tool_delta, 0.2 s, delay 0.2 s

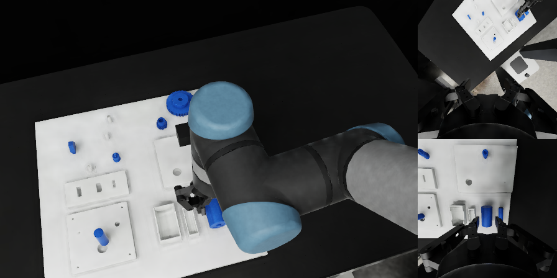R 17 695 278, 0 100 -1, 96 0 26, 41. L -285 433 96, -2 100 0, 90 2 -44, 85. Camera 757, 1 86 51, 100 -1 0

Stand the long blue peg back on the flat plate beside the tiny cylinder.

R500498495500500500500 L500500500500500500501
